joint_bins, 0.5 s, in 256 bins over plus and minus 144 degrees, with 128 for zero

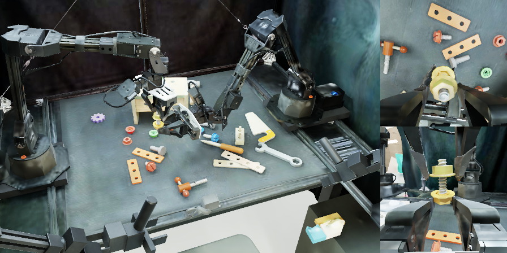R joints 8 30 32 0 -72 0, -85 86 151, -15 98 15, 99 16 0, 24. L joints -14 9 -3 1 86 146, -85 80 195, 4 3 -100, 94 34 4, 33. Camera -948 278 831, 75 -26 -61, -32 -95 0

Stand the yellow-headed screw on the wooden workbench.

128 128 128 128 128 128 62 128 128 128 128 128 149 0
